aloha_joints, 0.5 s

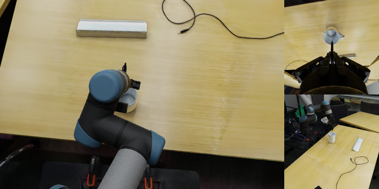R joints -202 -102 132 -141 -85 169, 461 -21 237, 37 -6 -93, 17 99 0, 10. Camera 150 -98 1150, 28 1 -96, 4 -100 0
[-3.526, -1.779, 2.298, -2.462, -1.491, 2.943, 0.12]

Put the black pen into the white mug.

[-3.531, -1.733, 2.369, -2.562, -1.495, 2.936, 0.00]
